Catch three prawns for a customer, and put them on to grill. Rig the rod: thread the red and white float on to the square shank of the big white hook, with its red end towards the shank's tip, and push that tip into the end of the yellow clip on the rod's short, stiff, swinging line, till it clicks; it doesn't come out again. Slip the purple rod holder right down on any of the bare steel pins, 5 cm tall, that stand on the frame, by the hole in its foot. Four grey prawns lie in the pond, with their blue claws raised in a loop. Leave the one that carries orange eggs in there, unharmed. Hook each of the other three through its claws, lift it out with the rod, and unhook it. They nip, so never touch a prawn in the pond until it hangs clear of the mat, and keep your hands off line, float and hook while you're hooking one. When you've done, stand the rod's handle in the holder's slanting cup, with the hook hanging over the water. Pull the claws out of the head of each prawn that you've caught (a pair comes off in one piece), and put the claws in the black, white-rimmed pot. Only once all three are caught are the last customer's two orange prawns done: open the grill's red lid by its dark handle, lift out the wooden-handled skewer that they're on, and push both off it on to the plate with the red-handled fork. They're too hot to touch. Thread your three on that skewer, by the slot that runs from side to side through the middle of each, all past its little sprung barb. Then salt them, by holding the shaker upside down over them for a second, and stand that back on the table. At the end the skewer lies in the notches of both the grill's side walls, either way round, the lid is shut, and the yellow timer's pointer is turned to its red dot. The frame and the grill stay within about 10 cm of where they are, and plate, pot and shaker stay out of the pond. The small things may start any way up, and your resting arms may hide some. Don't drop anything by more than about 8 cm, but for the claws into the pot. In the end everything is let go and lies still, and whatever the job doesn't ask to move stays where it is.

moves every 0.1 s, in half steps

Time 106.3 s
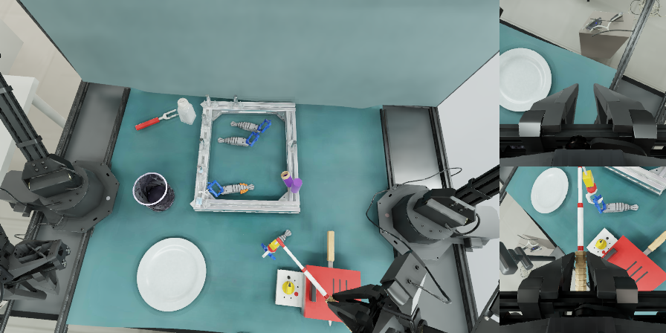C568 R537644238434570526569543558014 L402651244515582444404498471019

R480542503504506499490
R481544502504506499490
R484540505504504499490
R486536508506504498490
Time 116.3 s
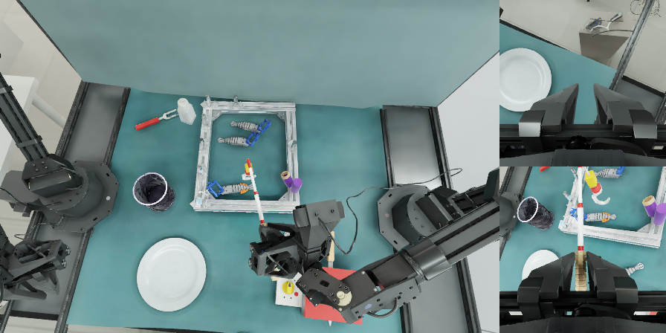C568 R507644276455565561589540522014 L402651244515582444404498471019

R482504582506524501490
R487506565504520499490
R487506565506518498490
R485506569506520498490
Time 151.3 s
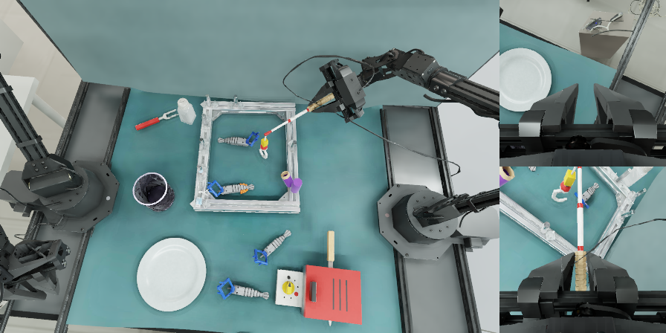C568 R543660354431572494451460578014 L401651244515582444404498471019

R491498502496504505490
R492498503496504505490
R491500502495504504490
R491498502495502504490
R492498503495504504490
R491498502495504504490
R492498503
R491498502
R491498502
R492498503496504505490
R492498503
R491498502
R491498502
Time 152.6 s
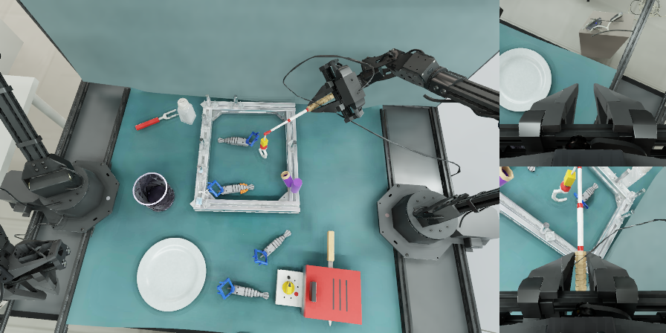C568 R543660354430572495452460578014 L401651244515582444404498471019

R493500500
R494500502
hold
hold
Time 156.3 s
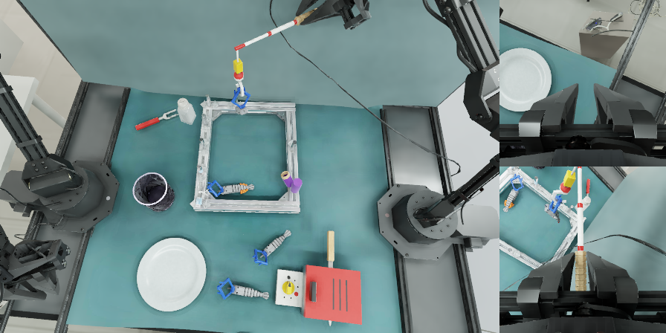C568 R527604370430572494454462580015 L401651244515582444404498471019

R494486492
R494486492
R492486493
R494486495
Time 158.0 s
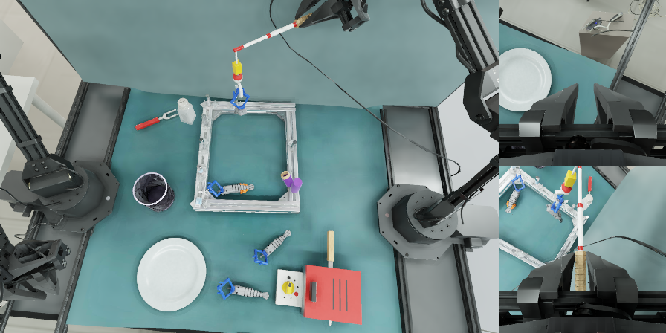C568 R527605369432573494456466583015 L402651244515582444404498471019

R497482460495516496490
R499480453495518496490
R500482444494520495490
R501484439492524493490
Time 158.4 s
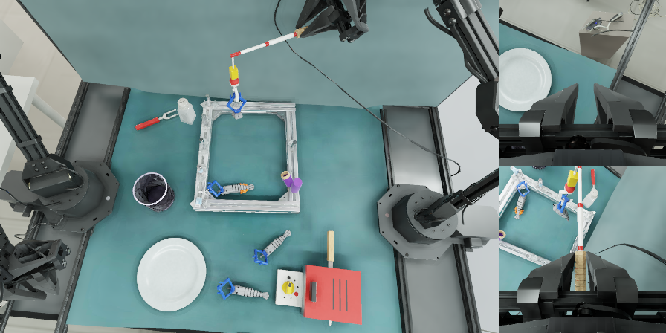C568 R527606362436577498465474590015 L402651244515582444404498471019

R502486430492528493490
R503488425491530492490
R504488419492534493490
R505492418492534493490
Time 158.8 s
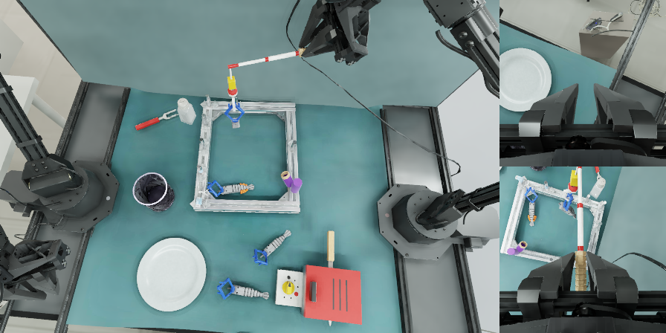C568 R528607350442581504484484597015 L402651244515582444404498471019

R504494414492534496490
R504494414493534498490
R504492439497522500490
R502494440498520501490
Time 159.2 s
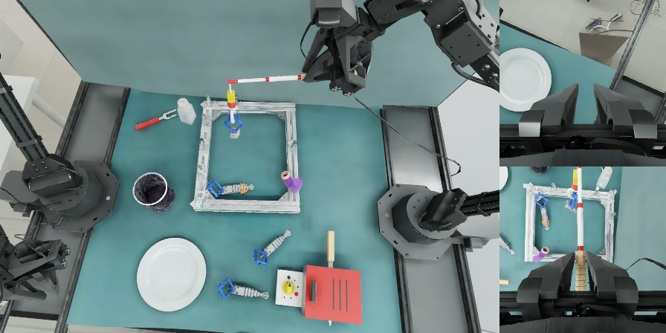C568 R528608337446584509502490600015 L402651244515582444404498471019

R506498432497526502490
R503494438501520504490
R502494430500518507490
R504496429499522508490
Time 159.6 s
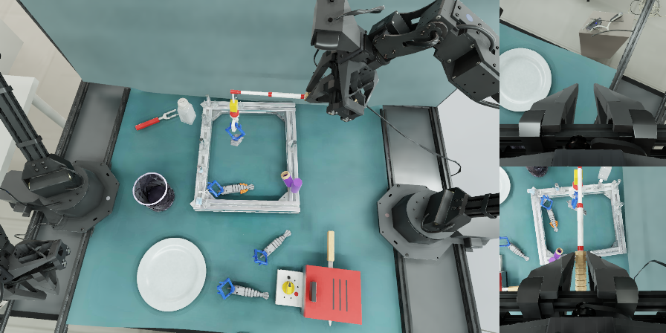C568 R529609326447584515518494598015 L402651244515582444404498471019

R505494434499520508490
R501496429500516510490
R503500428499518511490
R501498429498518514490
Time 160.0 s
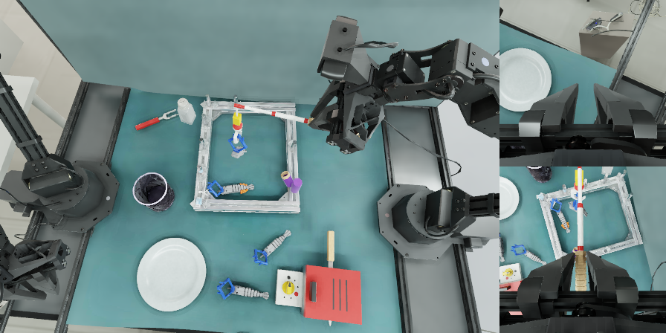C568 R529610313446582519532499595015 L402651244515582444404498471019

R500500424498514514490
R503500425498514517490
R501500426498512517490
R500498424497510520490
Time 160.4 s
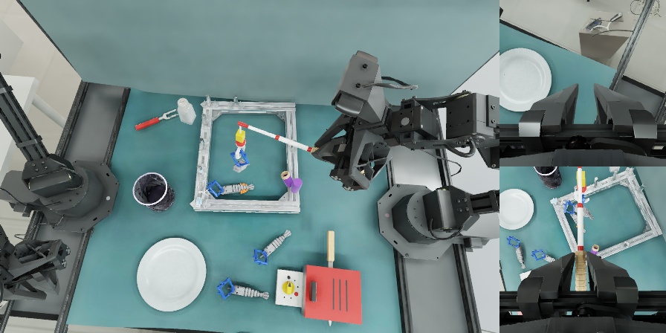C568 R530612299442578521542506591015 L402651244515582444404498471019

R500500427496508521490
R499498433496506521490
R498496454499504516490
R498498464500502513490
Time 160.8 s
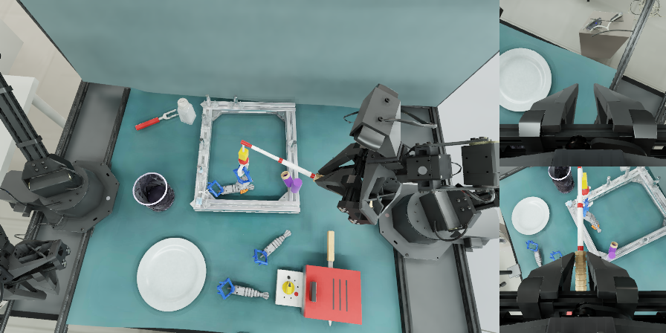C568 R530613288436574521545515588015 L402651244515582444404498471019

R497498470500502513490
R496498468500500513490
R495496471501498512490
R496496478503500510490
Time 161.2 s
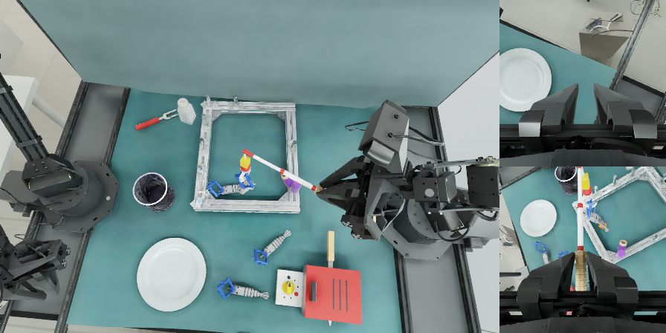C568 R530614283433571520546520586015 L402651244515582444404498471019

R495494481502500509490
R495494484502498509490
R495492484502498509490
R495494484502500509490
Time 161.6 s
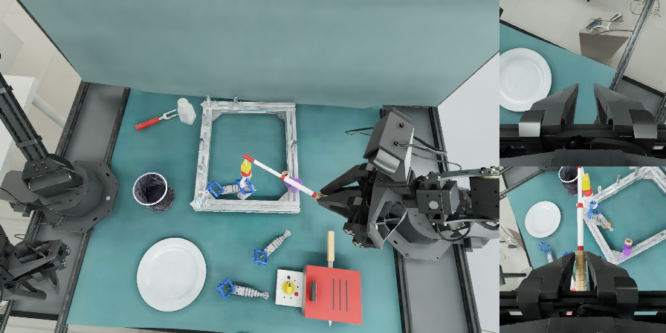C568 R530614280431569520547522586015 L402651244515582444404498471019

R495494486503500508490
R495492494505498506490
R496490498504498505490
R496490498504498505490
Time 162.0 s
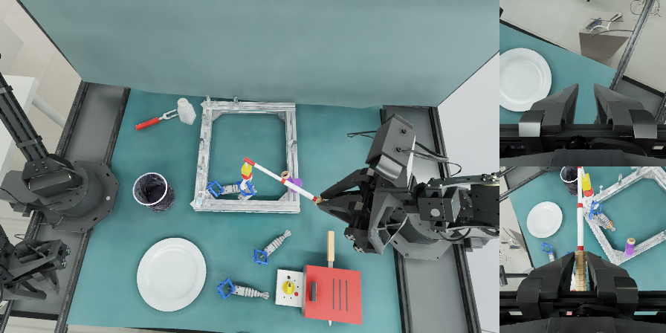C568 R530615279430569520547523585015 L402651244515582444404498471019

R494490499504498505490
R494490499504498505490
R494490499504498505490
R494490499504498505490
R494492499504498505490
R496490501504498505490
R496492501504498505490
R496490501504498505490
R494490499505498504490
R494490499504498505490
R494492499
R494490499504498505490
R496492501505498504490
R497502472499500511490
R496514445493502520490
R496512445496498518490
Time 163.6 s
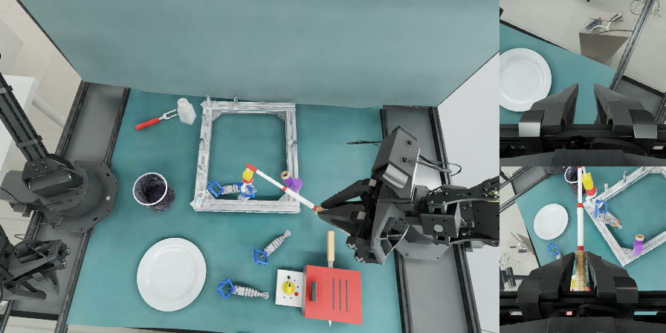C568 R531617273427566518547530583015 L401651244515582444404498471019

R496518448498496517490
R496528452496498518490
R497540450495496519490
R495546451496494518490
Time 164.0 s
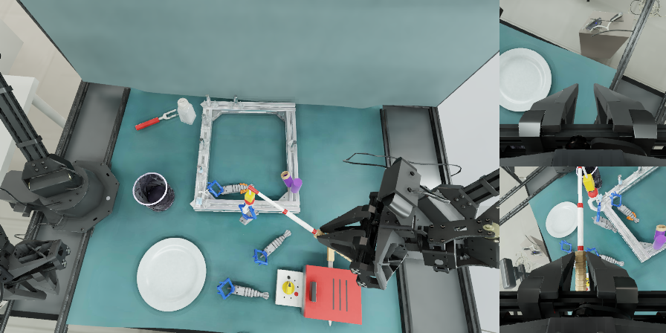C568 R531624265422560515546539580014 L401651244515582444404498471019

R490550460501494514490
R486554463503494510490
R480560465505494506490
R479558463506494505490
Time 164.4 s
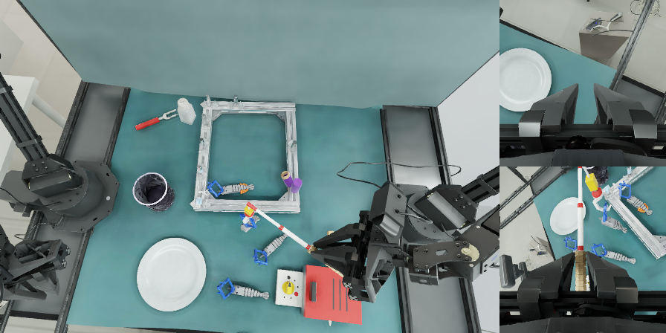C568 R529634260419557514544544578014 L401651244515582444404498471019

R476558463508494504490
R474558457508494504490
R472554453508494504490
R470554450508492504490
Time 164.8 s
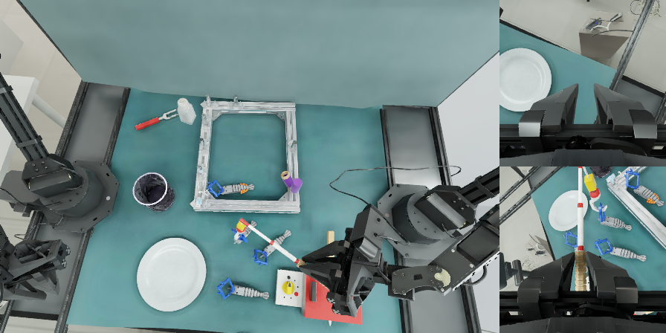C568 R525645254419556514544544578014 L401651244515582444404498471019

R470550447507492502490
R470550447507492502490
R478528461507492502490
R479522463505492504490
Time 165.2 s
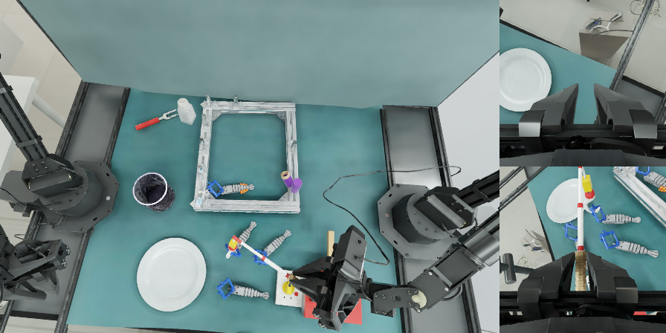C568 R522655248419557514544542580014 L401651244515582444404498471019

R478520464505494506490
R480514467502494506490
R483510471502494506490
R485508471502494506490
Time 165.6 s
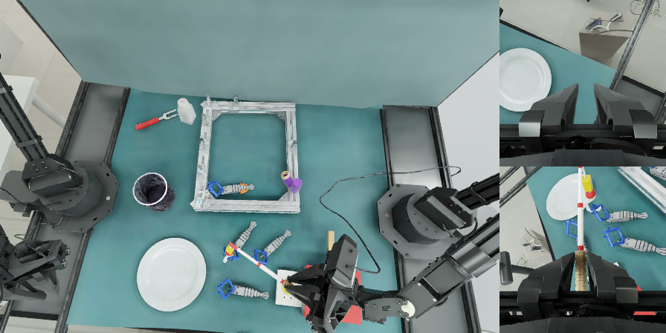C568 R519660245419557515544542579014 L401651244515582444404498471019

R487510473504494505490
R488500474504492505490
R489498479502494506490
R489498479502494506490
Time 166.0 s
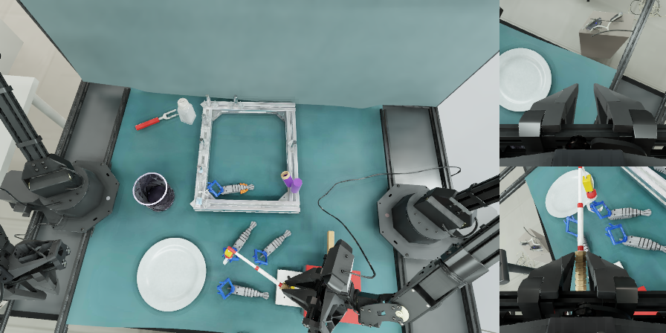C568 R519663243419557515544542580014 L401651244515582444404498471019

R490500480502494506490
R490498480502494506490
R491496479502494506490
R493498480502492506490
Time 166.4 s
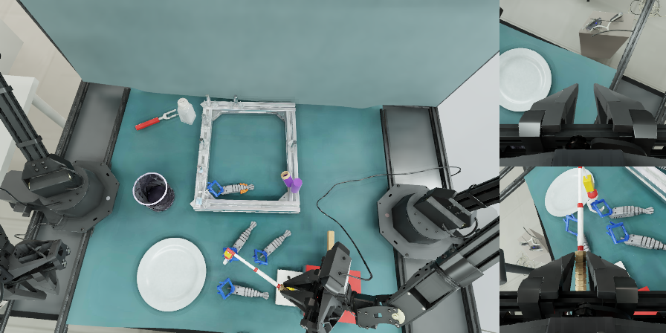C568 R518665243419557515544542579014 L401651244515582444404498471019

R492496483504494505490
R495492484504494505490
R496490488502494503490
R496488485502494503490
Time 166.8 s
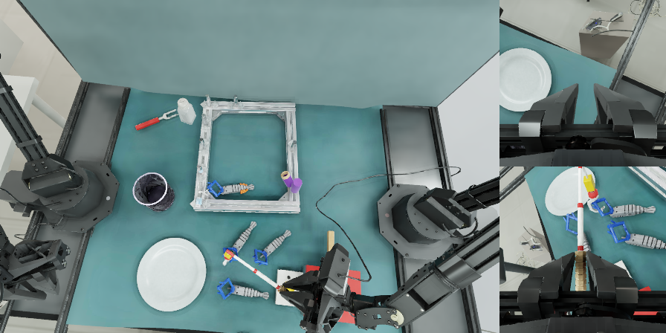C568 R518665242419557515544542580014 L401651244515582444404498471019

R495488486502494506490
R495486486502494506490
R495488486502494506490
R496488488502494503490
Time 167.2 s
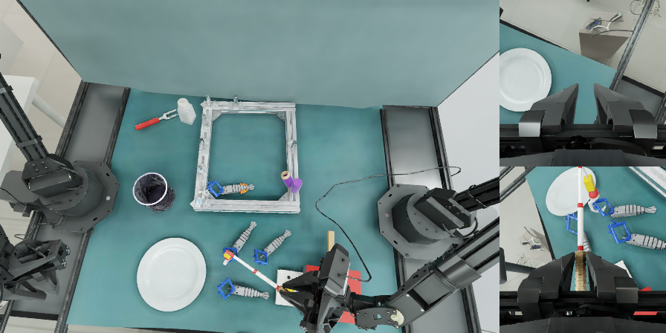C568 R518665242419556514543542580014 L401651244515582444404498471019

R496488488502494503490
R496488488502494503490
R496488488504494505490
R493486488502494506490
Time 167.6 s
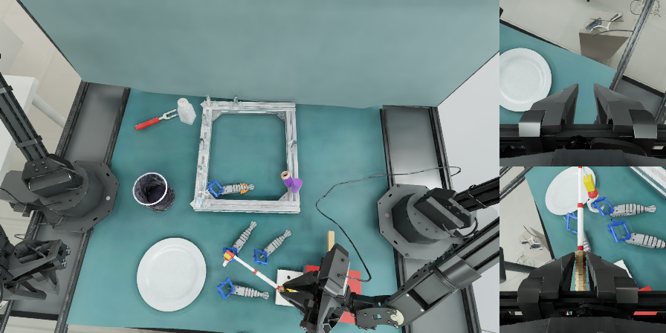C568 R518665242419557514543542580014 L402651244515582444404498471019

R494488489502496506490
R496488488501496504490
R496488488504494505490
R496488488504494505490
R494488489504494505490
R488490481504494505490
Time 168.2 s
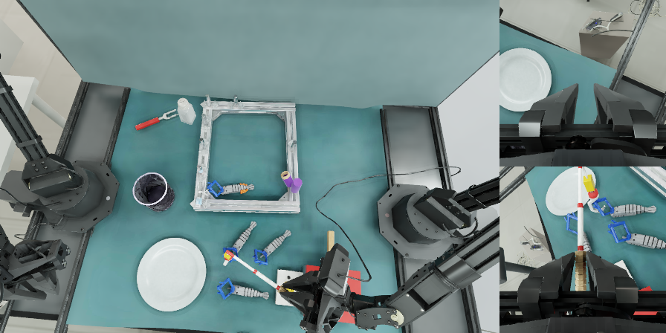C568 R518665242419557514543542580014 L402651244515582444404498471019

R478490471504494505490
R472488466502494506490
R471490462502494506490
R471490462501494504490
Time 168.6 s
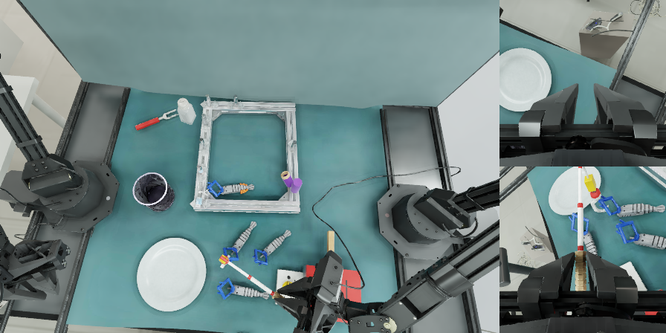C568 R514666238419557514543542580014 L402651244515582444404498471019

R469488463501496504490
R471484459504496505490
R473478458504494505490
R474474457502494506490
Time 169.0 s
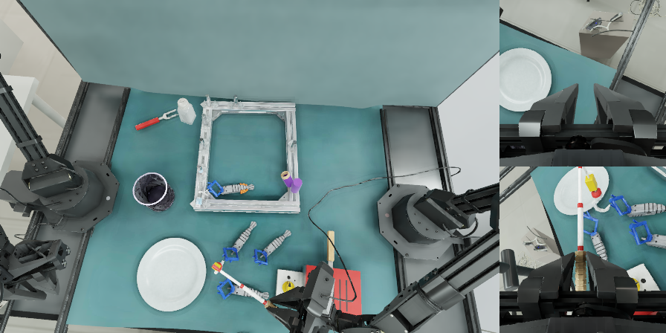C568 R510666234419557515544542580014 L402651244515582444404498471019

R475474454502494506490
R482478463501494504490
R491480474501494504490
R495458484502496506490
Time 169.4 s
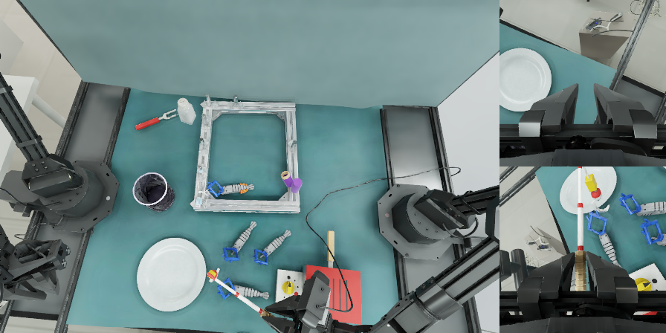C568 R508665231419557514544541580014 L402651244515582444404498471019

R495432484502494506490
R496414485502496506490
R495398486499496508490
R496420485496496508490
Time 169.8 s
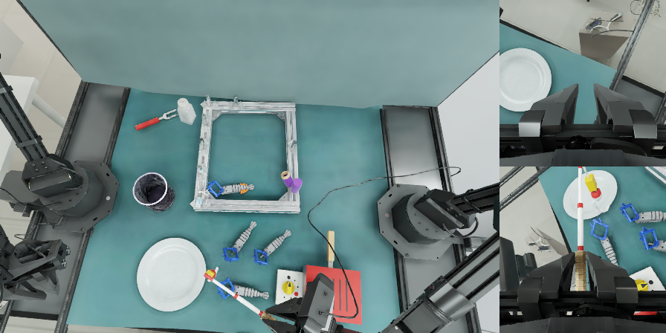C568 R508657230420558516544539581014 L402651244515582444404498471019

R496446485496496508490
R497462487499494508490
R496466488499494508490
R496466488500494507490
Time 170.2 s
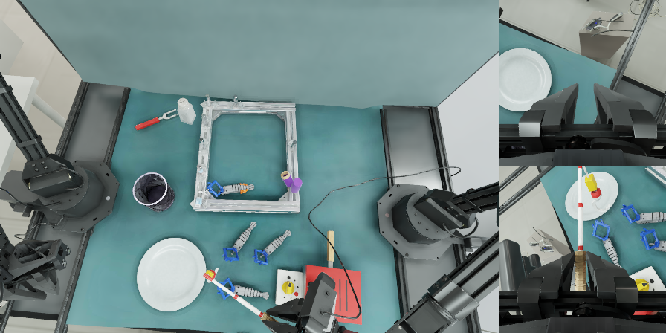C568 R508655230420558515544540580014 L402651244515582444404498471019

R497466490500494507490
R496466488500494510490
R496464488500496510490
R496464488499496508490
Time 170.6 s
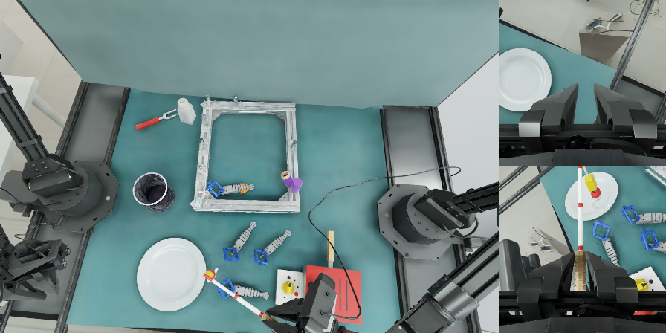C568 R508655230420558515544540580014 L402651244515582444404498471019

R496468488499496508490
R496468485499494508490
R495466486499494508490
R495466486499494508490
R494466489499496508490
R494466489499496508490
R496466488499494508490
R494468489500494510490
R496466488500494510490
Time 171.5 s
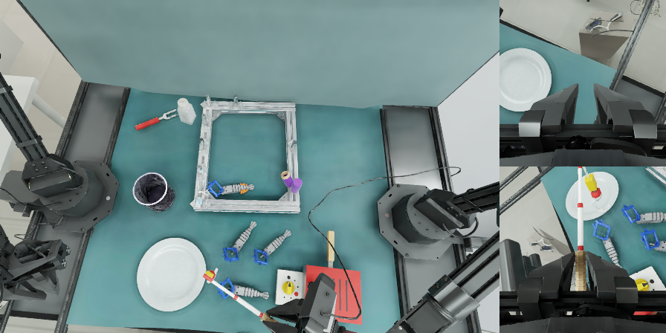C568 R508655230420558515544540581014 L402651244515582444404498471019

R497468490499496508490
R497470490499496508490
R497470490500496507490
R497468490499496508490
R497468490499496508490
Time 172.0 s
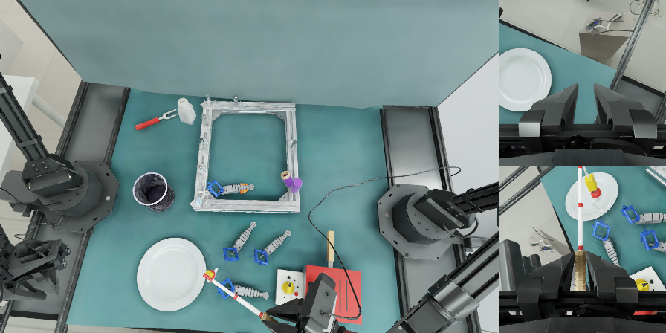C568 R508655230420558515544540580014 L402651244515582444404498471019

R496466488499494508490
R496466488499494508490
R496466518507498512490 L516504511494492499500
R498462550515502516490 L531506521490484497500
R497462575520506520490 L543508530488478497500
R496468561515506516490 L533510523492482499500
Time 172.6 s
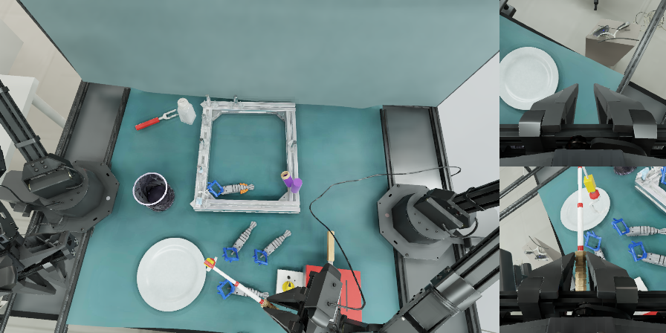C568 R508653238417552521544537582014 L406651247521578441407497463019

R496470564517506515490 L531510524492482499500
R497470568521504517490 L536514528490480497500
R496468584522506519490 L544512532488476497500
R496470564517506515490 L532512526492482499500
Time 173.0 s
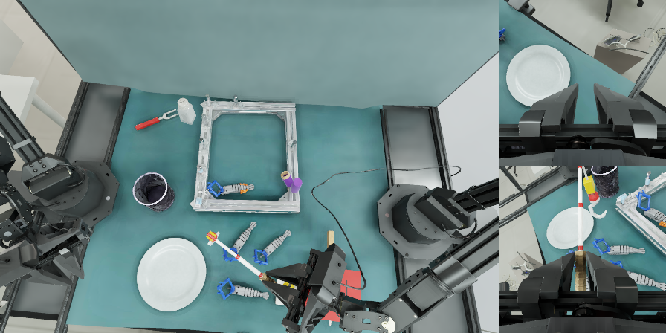C568 R507651250416545530546531583014 L413652250530573439412496452019

R496470564517506515490 L531512524492480499500
R498472570519506518490 L536514528493478498500
R498472582522506519490 L544514532490474497500
R497472562518504514490 L532512526493480498500
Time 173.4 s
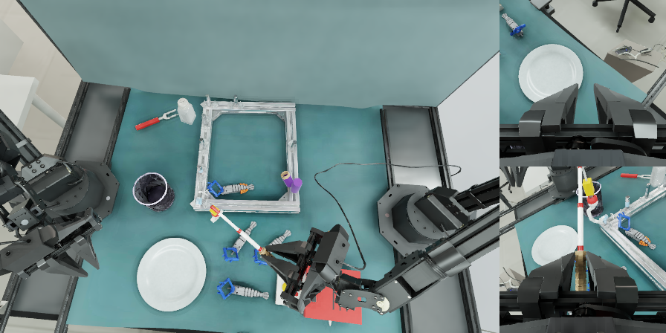C568 R507650263415536538549526583014 L419653254539569440419495442019

R498472560518504514490 L534512524493482498500
R498472567521506517490 L536514528493480498500
R498472580523508517490 L547514535493472498500
R497474562518504514490 L533512527494478499500
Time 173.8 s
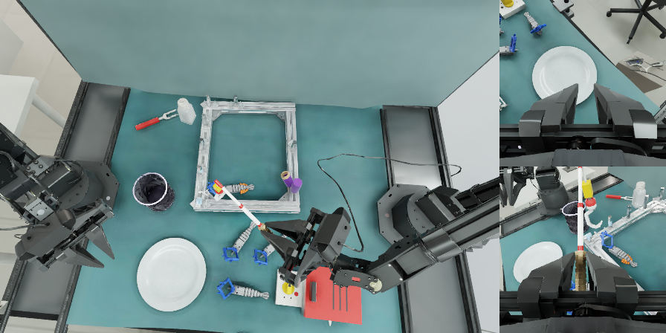C568 R507648275415527546552521583014 L425654258548566442427494432019

R498474560518504514490 L533514527496480498500
R499474564522504516490 L542514531496478498500
R500474578525506516490 L549516538496474498500
R499478558520504513490 L537516529497480500500
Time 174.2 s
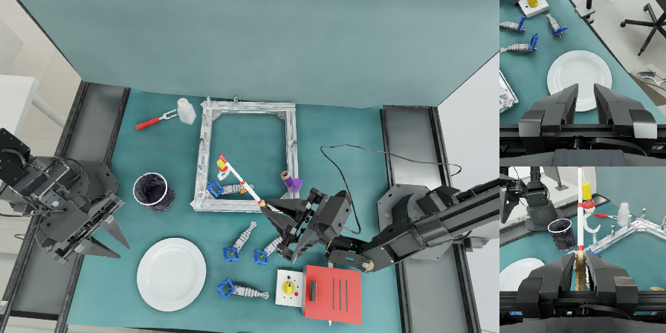C568 R507646288416516552554516582014 L433655263557563447436493423019

R499478558520504513490 L537516529497480500500
R497480562521504514490 L544518534497476500500
R500482578524508515490 L554518541497472500500
R498486560520506510490 L539516531497480500500
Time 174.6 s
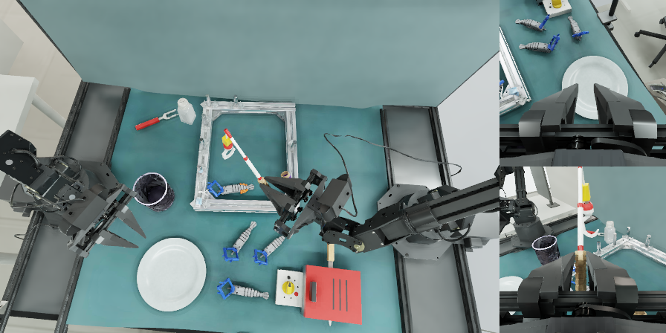C568 R507644300418505558558512581014 L440657268565561454447493416019

R499488554520504510490 L541516534497480500500
R498488560521504511490 L549518538497476500500
R497486575524506512490 L559522548497472500500
R498490557519504508490 L544514534499478498500
